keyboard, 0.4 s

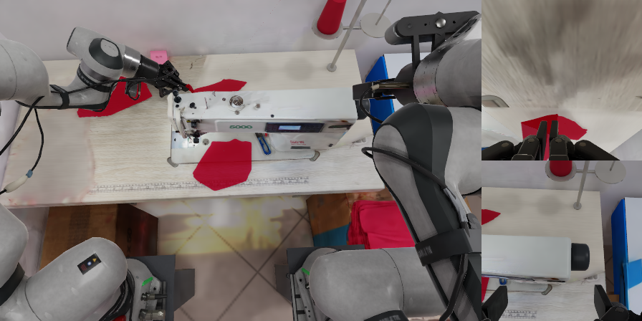R 285 497 322, -1 88 48, 100 -4 8, 89. L -186 855 566, 74 68 2, 2 -5 100, 9. Camera 896, 1 94 33, 100 -1 0

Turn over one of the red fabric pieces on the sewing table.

L> a16 f7 l4 x8
